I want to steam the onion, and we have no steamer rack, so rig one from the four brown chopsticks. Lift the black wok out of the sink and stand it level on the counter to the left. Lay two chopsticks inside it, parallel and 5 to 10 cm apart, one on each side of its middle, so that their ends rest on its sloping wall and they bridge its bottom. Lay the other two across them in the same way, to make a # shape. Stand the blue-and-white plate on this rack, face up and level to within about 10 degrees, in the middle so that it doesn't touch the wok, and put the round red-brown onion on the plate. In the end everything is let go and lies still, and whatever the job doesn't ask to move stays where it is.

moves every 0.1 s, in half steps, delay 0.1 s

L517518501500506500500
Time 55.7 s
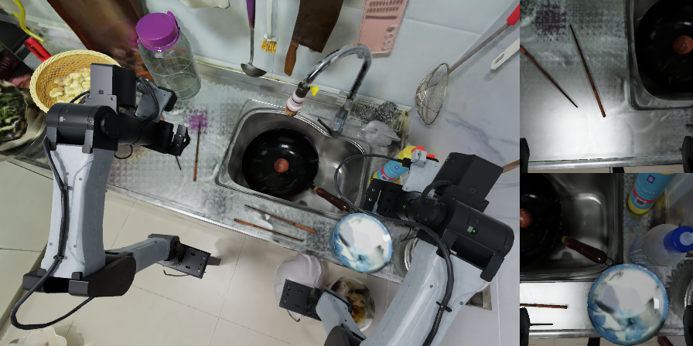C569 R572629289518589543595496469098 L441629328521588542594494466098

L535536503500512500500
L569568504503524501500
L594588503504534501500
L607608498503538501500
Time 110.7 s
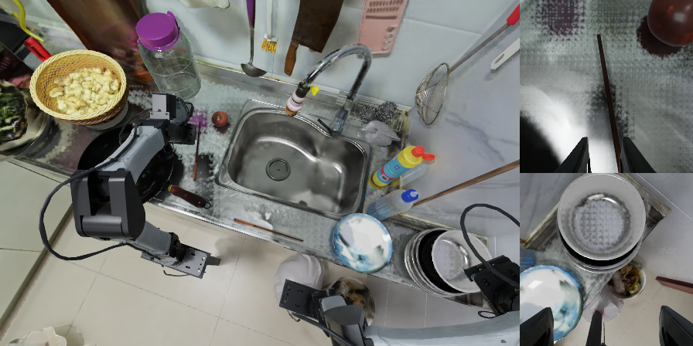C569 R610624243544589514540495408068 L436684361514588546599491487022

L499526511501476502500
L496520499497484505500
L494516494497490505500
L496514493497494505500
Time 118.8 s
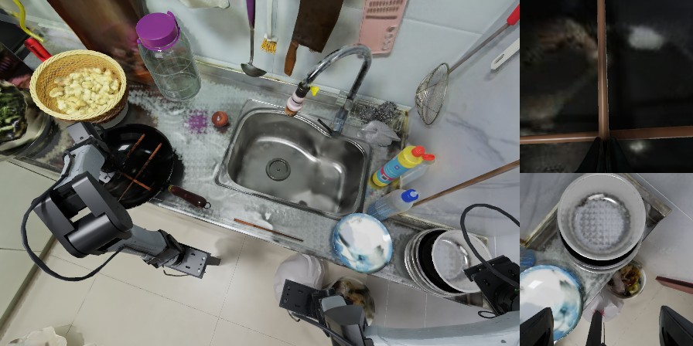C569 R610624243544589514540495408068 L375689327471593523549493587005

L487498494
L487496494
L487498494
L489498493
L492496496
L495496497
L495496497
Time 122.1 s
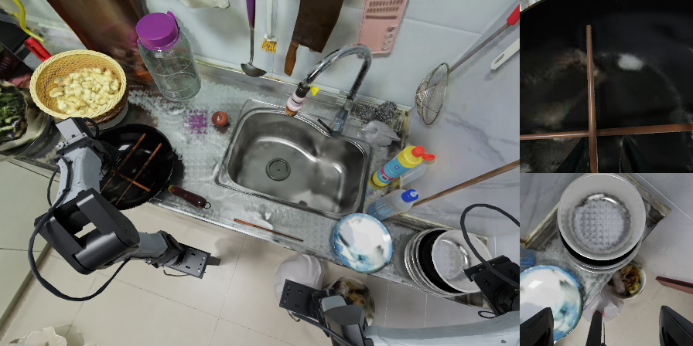C569 R610624243544589514540495408068 L376677329465588533552489585022

L641486556497578505500
L657494547497586505500
L664508532495588504500
L667522514492588503500
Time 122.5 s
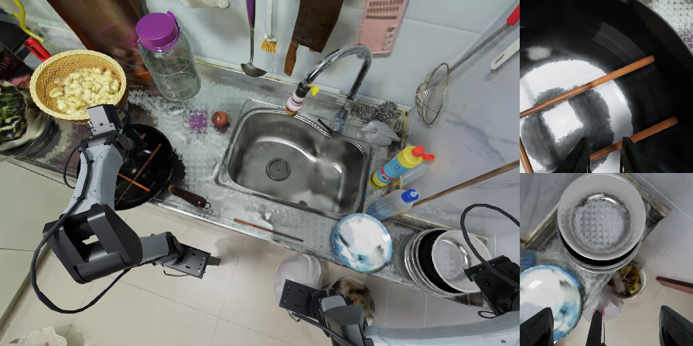C569 R610624243544589514540495408068 L397672340476585546580491559022

L666526506492590503500
L666526491495590504500
L665524483497590503500
L662526467497590503500
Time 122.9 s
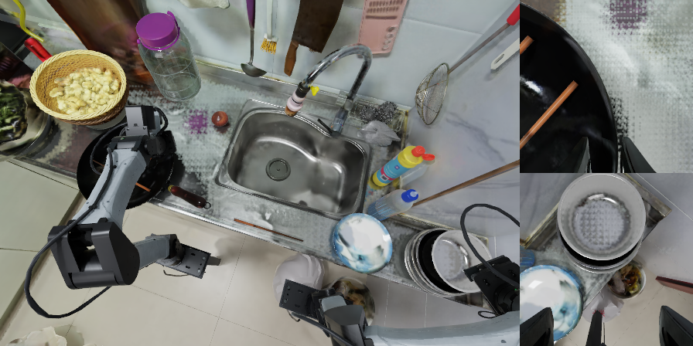C569 R610624243544589514540495408068 L422672344495585553598495518022

L659528460497592503500
L657532446497592503505
L654532438499592503505
L647532424499592503500
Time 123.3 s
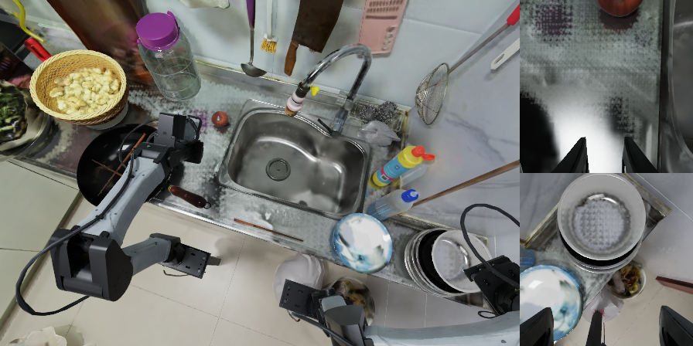C569 R610624243544589514540495408068 L448673341517584552596498472025

L642532413499592503500
L634532401499592503500
L629534394501592502500
L620536384501592502500
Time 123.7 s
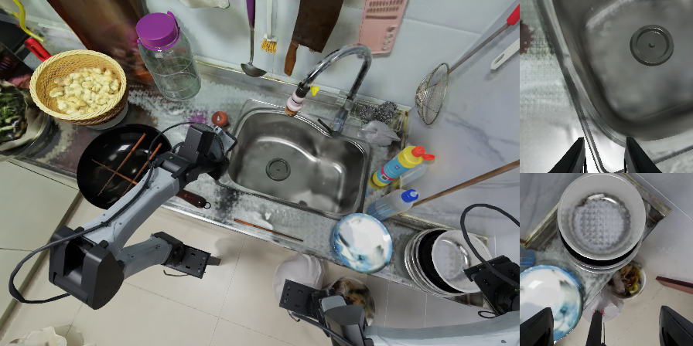C569 R610624243544589514540495408068 L471675331537583542574501433026

L613536376500592500500
L601538367500592500500
L595538361499592498500
L583542350499594498500
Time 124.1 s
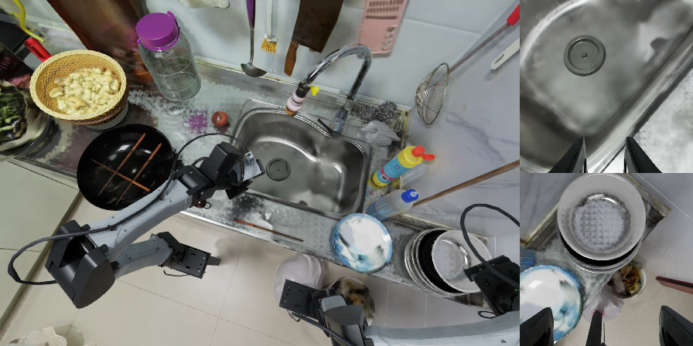C569 R610624243544589514540495408068 L491677315552582524536504407026

L573546345499594498500
L555554349498586501500
L540560360497576503500
L518560391493558504500
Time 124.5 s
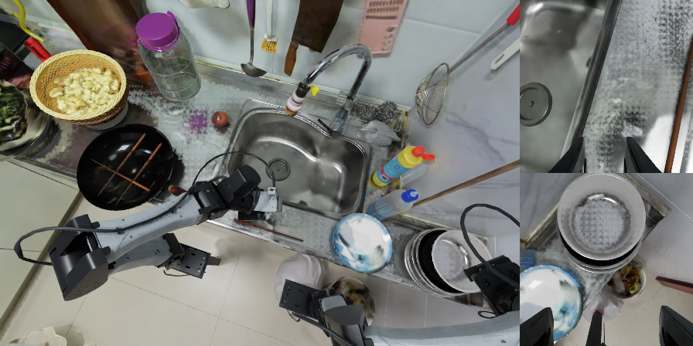C569 R610624243544589514540495408068 L506680295560580502493508401026

L503560415493544504500
L494548443493528504500
L488538458492520507500
L485530469491514505500
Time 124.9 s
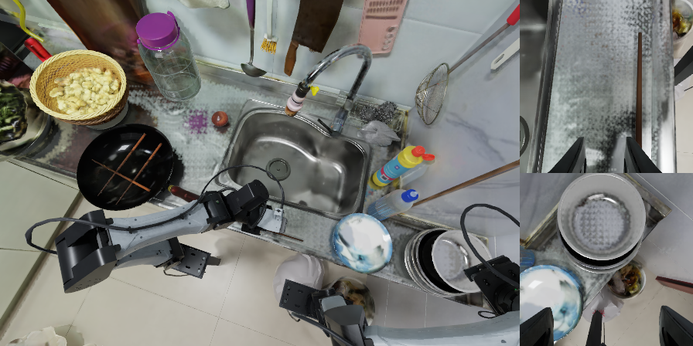C569 R610624243544589514540495408068 L509685286560580492475510404026

L487528473491512505500
L487528473491510505500
L487528473491510505500
L488522477493508504500
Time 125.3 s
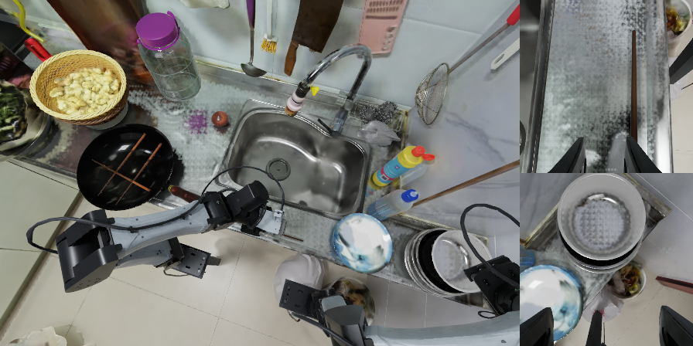C569 R610624243544589514540495408068 L509686284559580490473508404026

L493512485494506502500
L497504492
L499502496
hold
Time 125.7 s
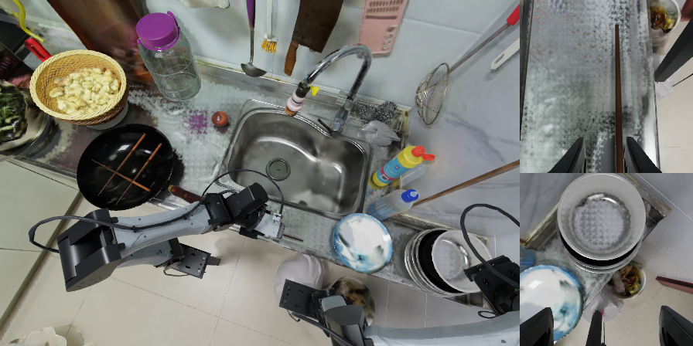C569 R610624243544589514540495408068 L508688282558580486469505405026

hold
hold
L499508503499500504500
L497514505
L498514507498500507500
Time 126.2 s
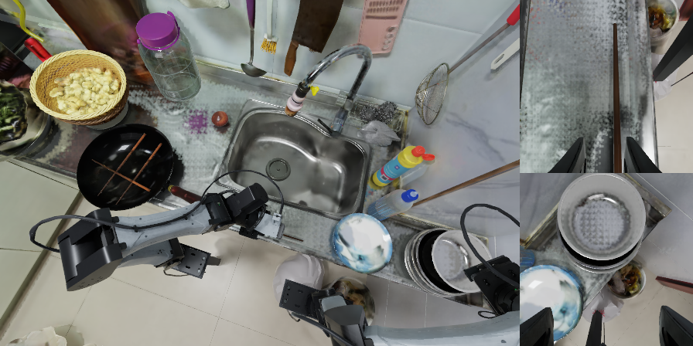C569 R610624243544589514540495408068 L508689282557581485469504405026

L498512507
L499512504497500505500
L501508504
L499510504499500504500
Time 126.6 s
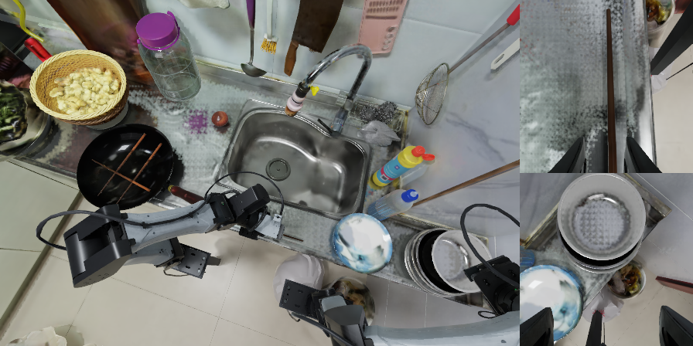C569 R610624243544589514540495408068 L507692281554583483468502405026

L500510506499500504500
L500510506497498505500
L500508506
L502508506499498504500
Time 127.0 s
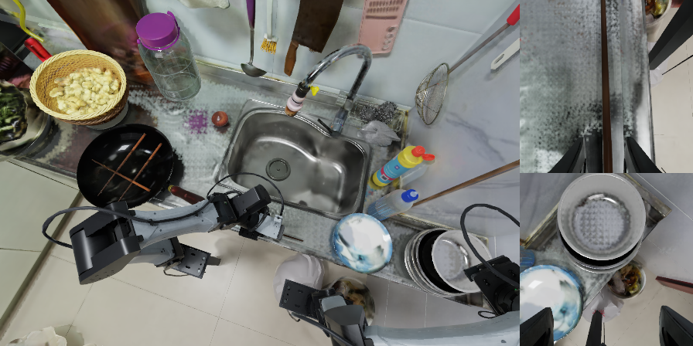C569 R610624243544589514540495408068 L506695281551584482467499405026

L500508506497498505500
L499510504
L502508506499498504500
L500508506499498504500
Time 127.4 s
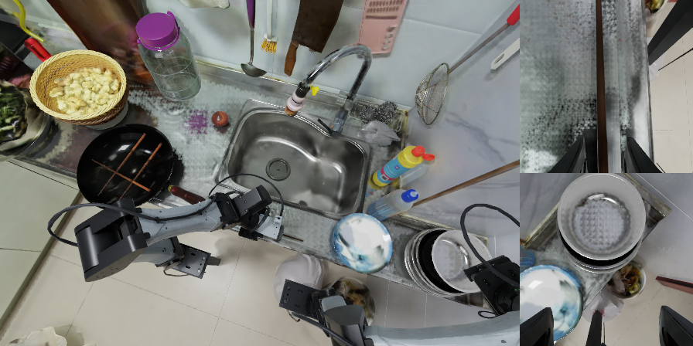C569 R610624243544589514540495408068 L505698280548586480467496406026

L500510506497498505500
L500508506
L502508506499498504500
L500508506497498505500
